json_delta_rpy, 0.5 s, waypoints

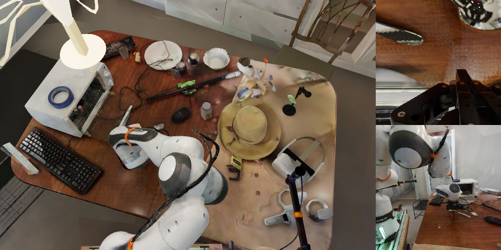R 533 183 34, 23 67 -71, -94 35 2, 1. Camera 39 -172 1251, 45 1 -89, -1 -100 -1

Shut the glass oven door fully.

{"arm": {"position": {"x": 25.5, "y": 27.8, "z": -2.1}, "rotation": {"roll": -0.1, "pitch": -1.0, "yaw": -1.2}, "grip": 0.01}}
